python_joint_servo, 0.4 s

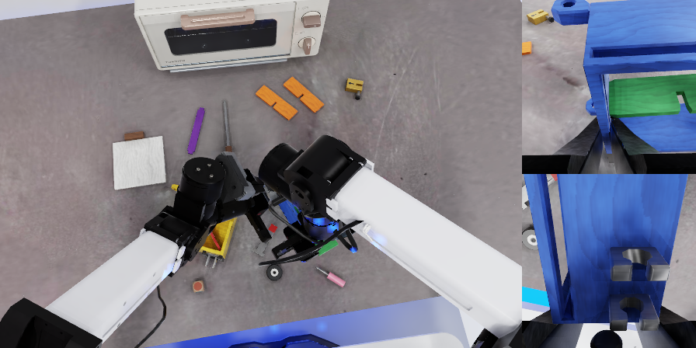R joints 38 110 97 -86 1 17, 256 -109 116, -16 -13 -98, 37 -93 6, 37. L joints -33 114 63 16 32 19, 374 -46 73, 30 -81 -50, -93 -36 1, 7. Camera 153 10 764, 34 -4 -94, -14 -99 0
right.servo_j([0.668, 1.920, 1.685, -1.509, 0.023, 0.296])
right.gripper.move(0.037)
left.servo_j([-0.573, 1.992, 1.103, 0.278, 0.551, 0.330])
left.gripper.move(0.007)

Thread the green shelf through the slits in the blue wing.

right.servo_j([0.665, 1.892, 1.647, -1.476, 0.018, 0.308])
right.gripper.move(0.025)
left.servo_j([-0.579, 1.991, 1.099, 0.287, 0.548, 0.340])
left.gripper.move(0.000)
